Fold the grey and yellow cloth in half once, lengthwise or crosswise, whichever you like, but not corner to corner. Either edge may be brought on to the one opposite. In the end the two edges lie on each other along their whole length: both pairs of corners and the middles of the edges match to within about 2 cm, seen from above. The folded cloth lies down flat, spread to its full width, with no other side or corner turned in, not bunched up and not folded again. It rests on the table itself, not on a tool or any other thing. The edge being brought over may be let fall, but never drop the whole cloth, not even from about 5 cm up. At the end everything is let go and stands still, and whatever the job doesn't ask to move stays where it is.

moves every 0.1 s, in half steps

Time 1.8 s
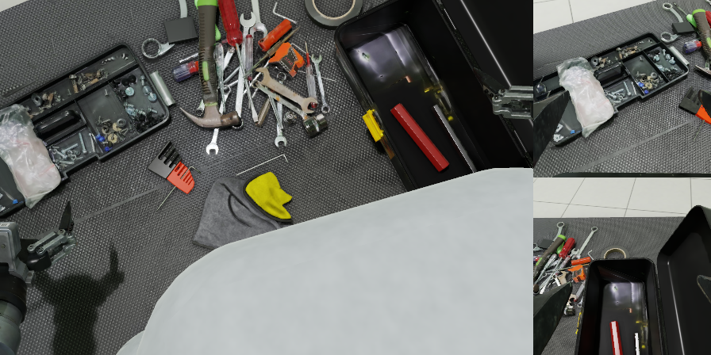C581 R577705323461560570587499549101e622645183 L418739279500559581600498501102e444656140

L520504501495500495500
L538510504490498491500
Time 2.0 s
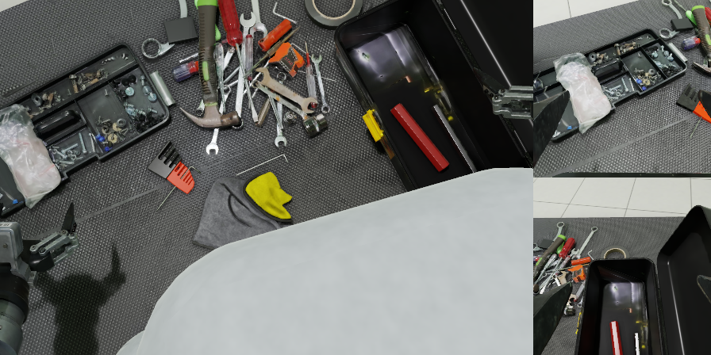C581 R577705323461560570587499549101e622645183 L420741278501562579600496502102e444656141

L570512510485498486500
L590514513482498481500
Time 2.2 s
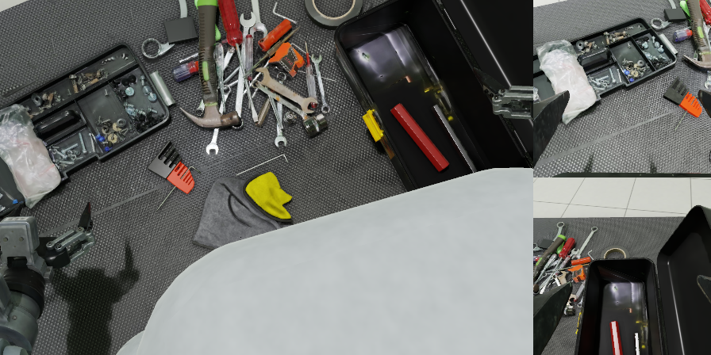C581 R577705323461560570587499549101e622645183 L427743278503567574600491504102e445658141

L609518516479498476500
L619522519478498474500
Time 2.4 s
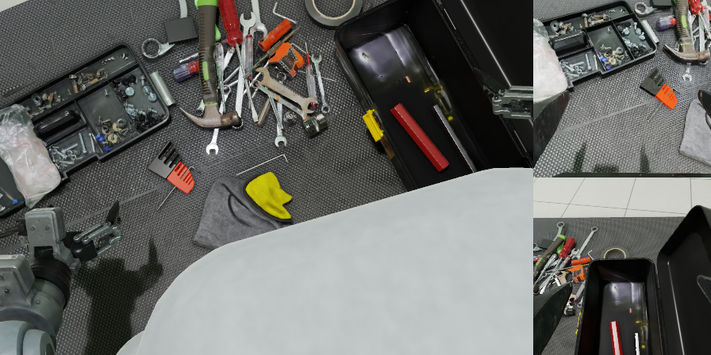C581 R577705323461560570587499549101e622645183 L438746279509573568598483506102e447662144

L623524521476498471500
L621526521476498473500e501554544
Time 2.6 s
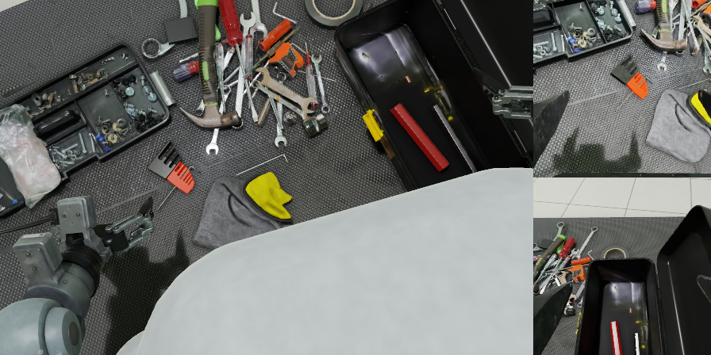C581 R577705323461560570587499549101e622645183 L450750280515578561596473510102e448667147

L618528522476496473500e417532557
L619534519476498473500
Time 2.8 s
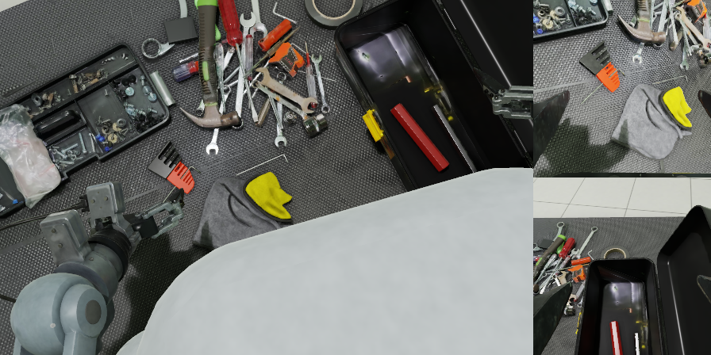C581 R577705323461560570587499549101e622645183 L462752283522581555592464515102e441671153

L614544513473502476500
L616548514474500475500e439546594
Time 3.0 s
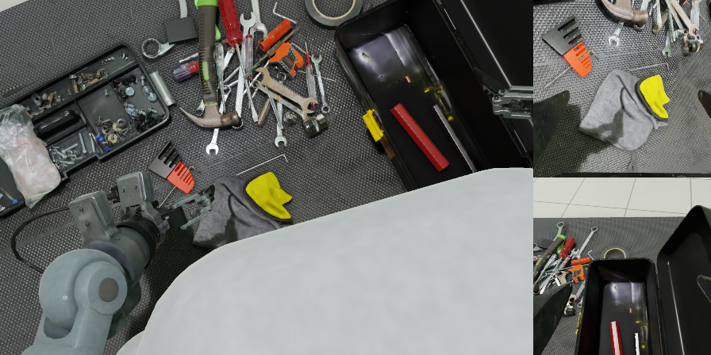C581 R577705323461560570587499549101e622645183 L474757284530583546588457520102e433675162

L609552518474500475500e463552596
L605560517474500475500
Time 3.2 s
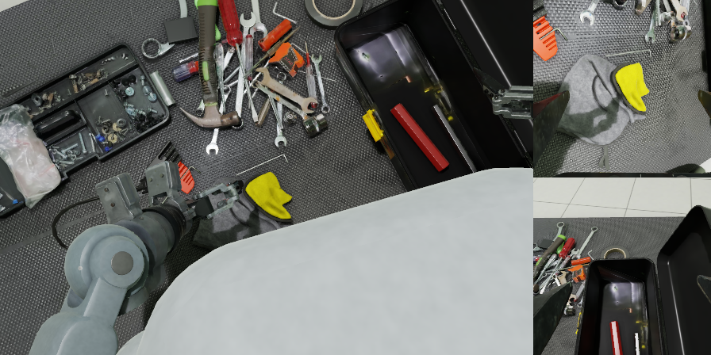C581 R577705323461560570587499549101e622645183 L485762285538584538583451525102e430680171

L592562520475498477500
L584564518476498479500e509544585
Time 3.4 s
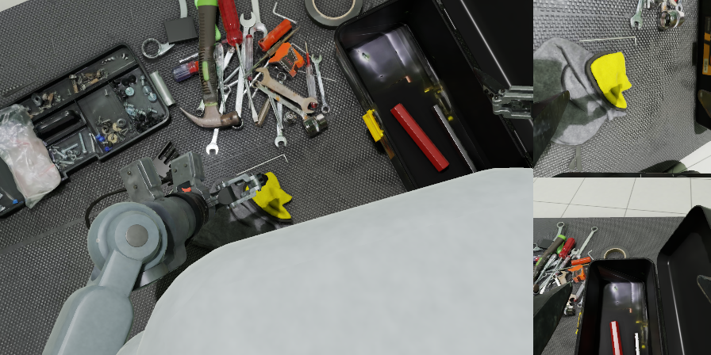C581 R577705323461560570587499549101e622645183 L495767287546583532578446530102e432685179

L562560516479498484500e499532576
L546556514483500487500
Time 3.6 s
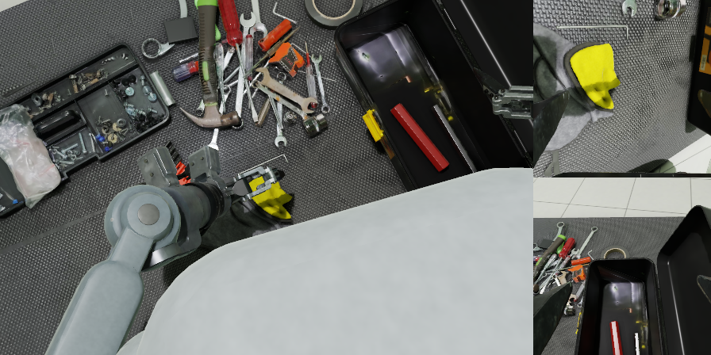C581 R577705323461560570587499549101e622645183 L501773288550582526575444534102e432689186

L529544509488500491500
L521534507492498492500
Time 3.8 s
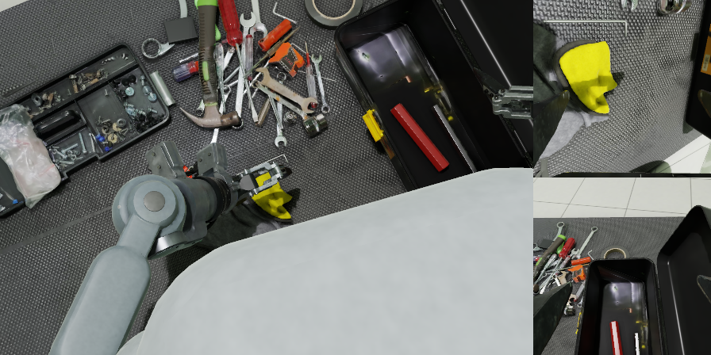C581 R577705323461560570587499549101e622645183 L504777289553582523573442537102e434690190

L509518504495498497500e476498529
L504506501e472494522
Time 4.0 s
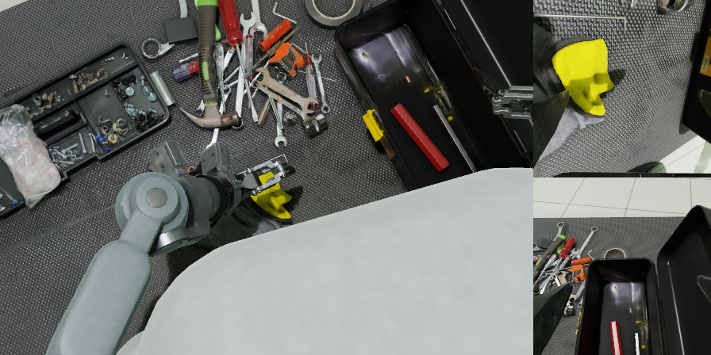C581 R577705323461560570587499549101e622645183 L505778290554581522572442538102e432690192

L496502501
hold
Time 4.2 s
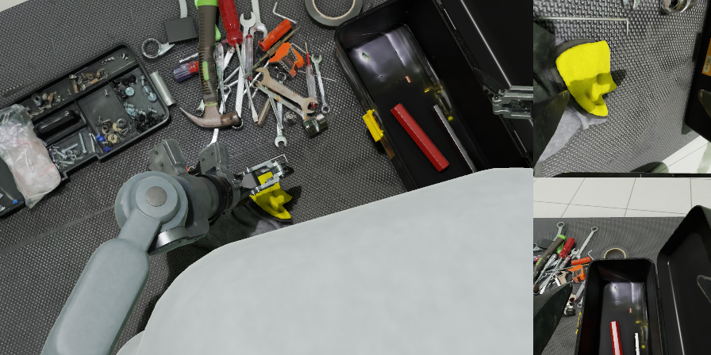C581 R577705323461560570587499549101e622645183 L505778290554581522572442538102e431690193

hold
hold
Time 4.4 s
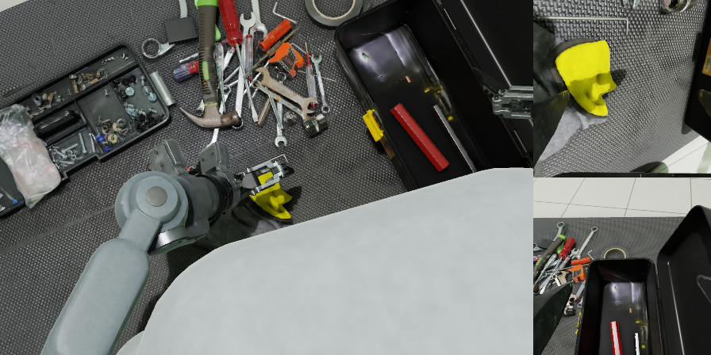C581 R577705323461560570587499549101e622645183 L505778290554581522572442538102e431690193

L503504503500500500460
L505510503500500500460
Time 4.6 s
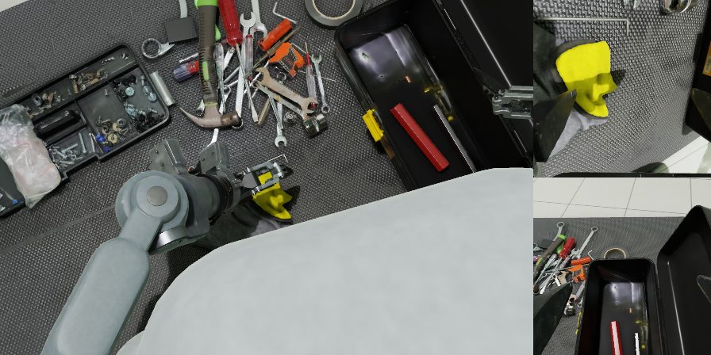C581 R577705323461560570587499549101e622645183 L505779290553582522572442538083e431690193

L509518504500498500460e477496525
L513524507500498500460e471494532
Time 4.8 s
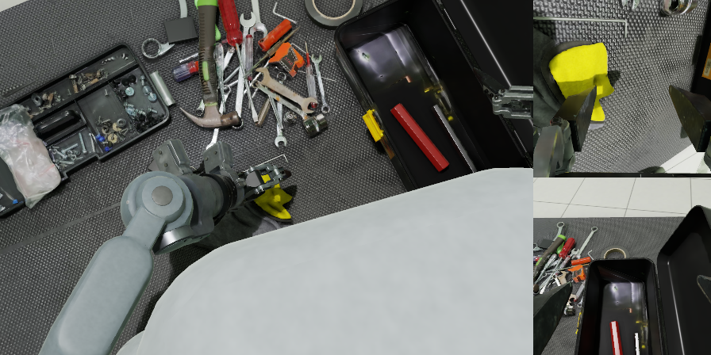C581 R577705323461560570587499549101e622645183 L507780291553581523572442539055e430690196

L507530504500500500462
L508532502500498500474
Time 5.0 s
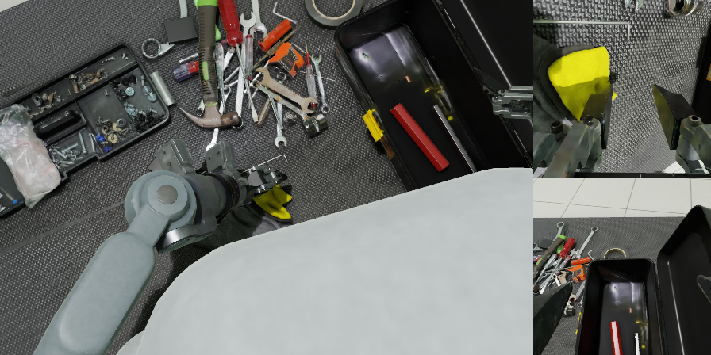C581 R577705323461560570587499549101e622645183 L507783291553581523572442539030e428690198

L502530499500498500488e481496524
L504524499e474492528
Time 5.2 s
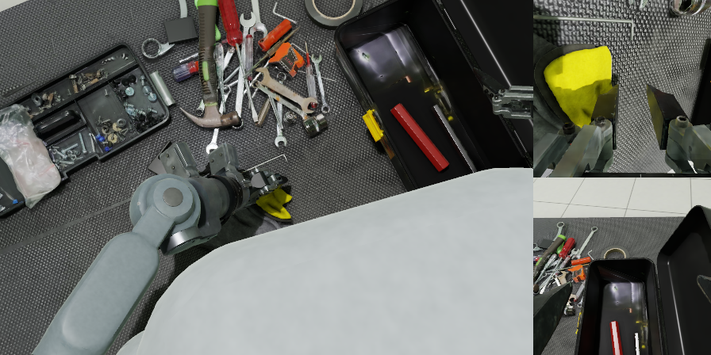C581 R577705323461560570587499549101e622645183 L508786291554581524571442540023e427690200

L496520501
L501514498500498500500
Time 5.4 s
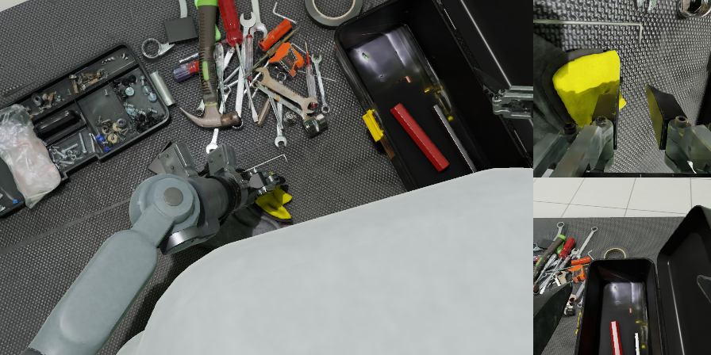C581 R577705323461560570587499549101e622645183 L508788292553581524571442539023e426689202

L501506498
Le487496511
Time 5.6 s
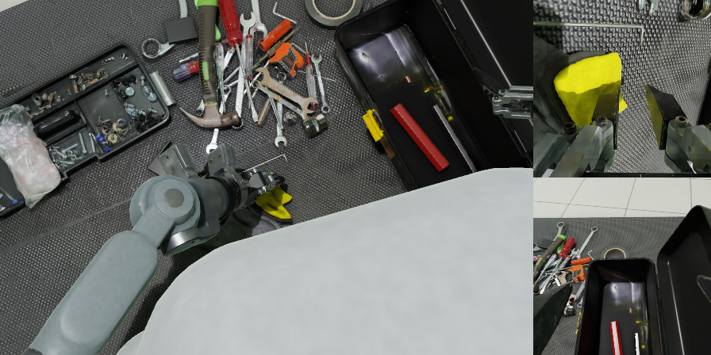C581 R577705323461560570587499549101e622645183 L508788291553581524571442540023e425689202

Le487494511
hold
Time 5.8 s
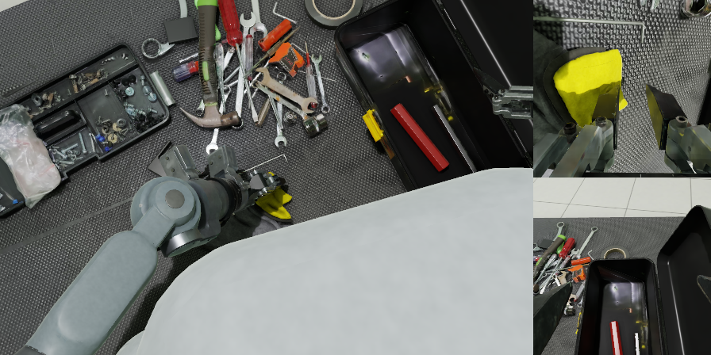C581 R577705323461560570587499549101e622645183 L508788291553581524571442540023e424689203

hold
L502504501
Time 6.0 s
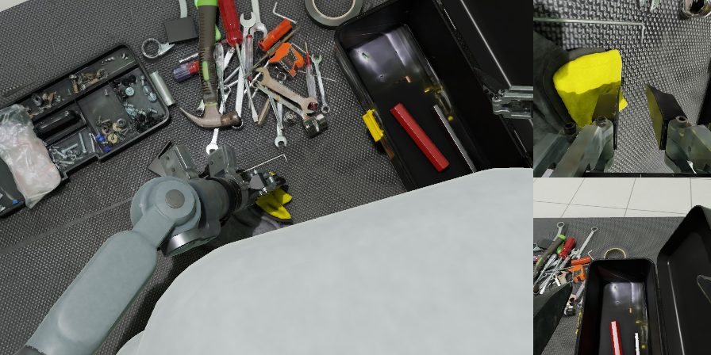C581 R577705323461560570587499549101e622645183 L508788291553581524571442540023e424689203

L501510502
L500512500
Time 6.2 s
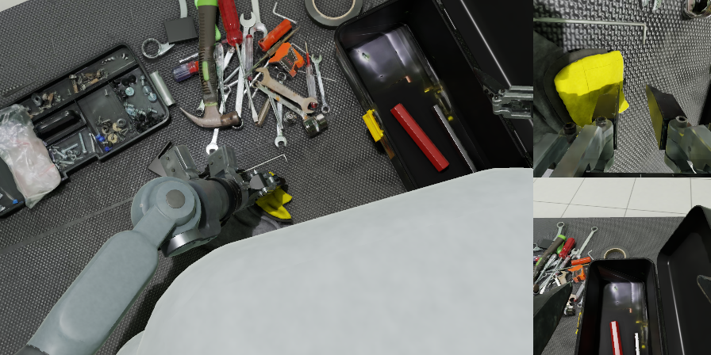C581 R577705323461560570587499549101e622645183 L508789291553581524571442540023e424689203

L500510500e486494521
L500510500e481494524
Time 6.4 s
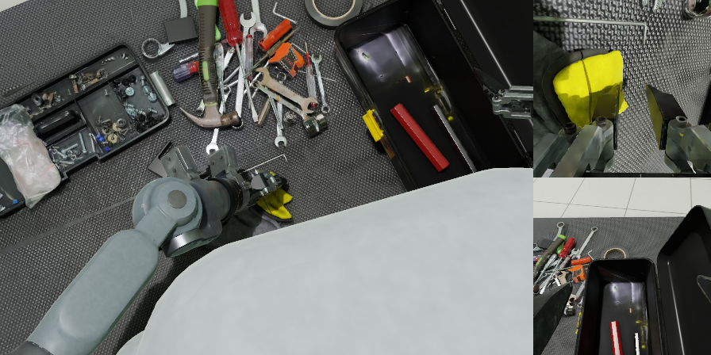C581 R577705323461560570587499549101e622645183 L508790291554581525570441540023e424689205

L498510499
L497510497
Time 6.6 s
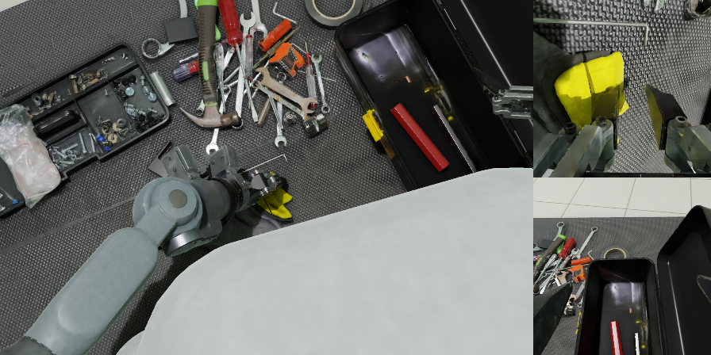C581 R577705323461560570587499549101e622645183 L508790292553581525571441540023e423688206

L497508497
L499508498
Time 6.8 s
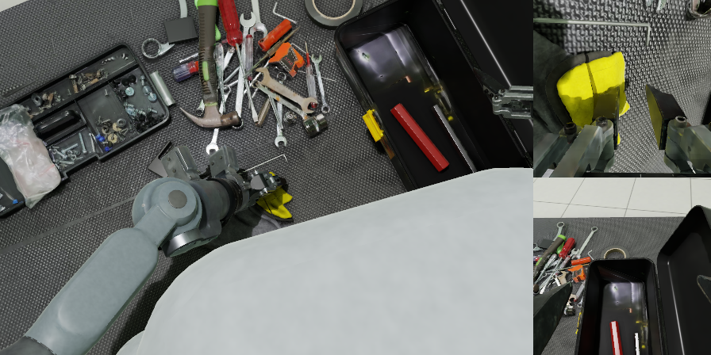C581 R577705323461560570587499549101e622645183 L508791291554581525570441540023e423688206

L498508499e489496518
L496510499e487494519
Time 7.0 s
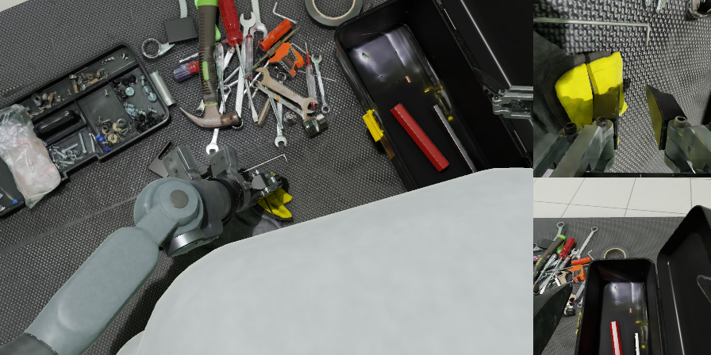C581 R577705323461560570587499549101e622645183 L509791292554581525570441540023e422688207

L495510497
L495508497498500501478
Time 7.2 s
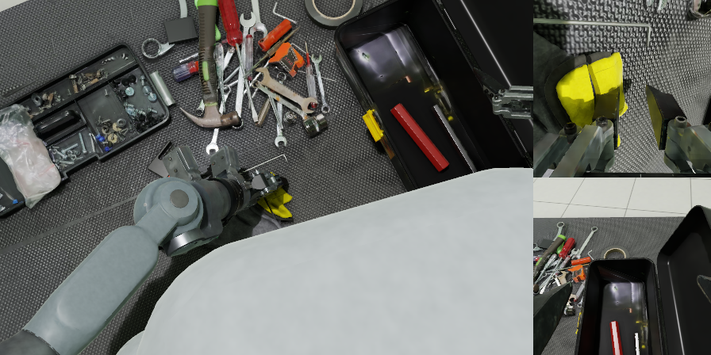C581 R577705323461560570587499549101e622645183 L509792292554581524570441540018e421688208

L500500500500500500478
L500500500500500500487
